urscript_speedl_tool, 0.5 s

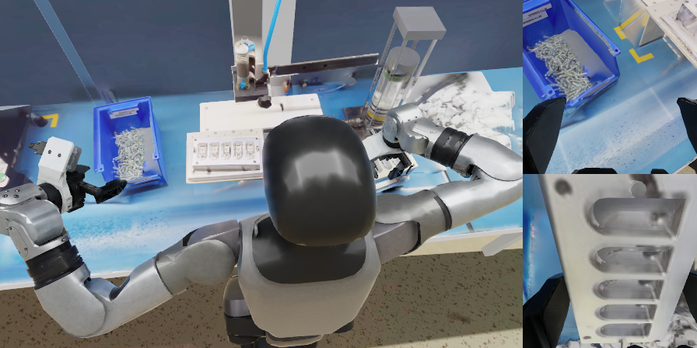R 285 647 443, 11 99 11, -34 -7 94, 76. L -296 530 333, 34 60 72, 92 -4 -40, 81. Camera 740, 0 84 54, 100 0 0

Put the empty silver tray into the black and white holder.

speedl(in_tool([0.011, 0.005, 0.008, -0.03, -0.01, -0.01]), a=5) # right
rq_move(82) # right
speedl(in_tool([0.000, 0.000, 0.000, 0.00, 0.00, 0.00]), a=5) # left
rq_move(0) # left
